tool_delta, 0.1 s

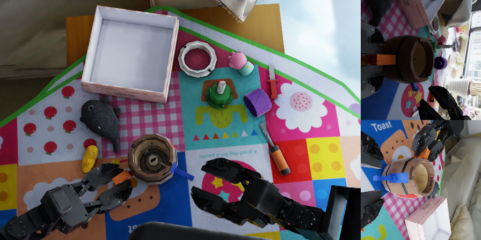R 44 1026 117, -78 50 38, 44 0 90, 37. L -124 1049 121, 73 47 49, 56 -1 -83, 16. Camera 1115, 0 97 23, 100 0 0

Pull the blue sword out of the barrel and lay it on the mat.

R498498500500500500499 L500500500500500500484
